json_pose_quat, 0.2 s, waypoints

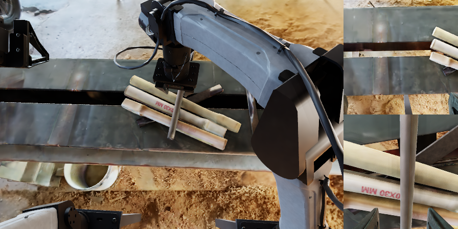R 344 18 103, 3 1 -100, -14 -99 -1, 48. L 277 297 304, 48 1 -88, 0 -100 -1, 98. Camera 49 3 554, 44 5 -90, 5 -100 -3
{"right": {"position": [0.344, 0.018, 0.103], "rotation": [0.006, -0.998, 0.069, -0.014], "gripper": 0.048}, "left": {"position": [0.277, 0.297, 0.304], "rotation": [0.006, -0.969, -0.001, -0.246], "gripper": 0.098}}

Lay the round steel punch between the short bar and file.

{"right": {"position": [0.345, 0.014, 0.102], "rotation": [-0.004, -0.997, 0.074, -0.013], "gripper": 0.049}}
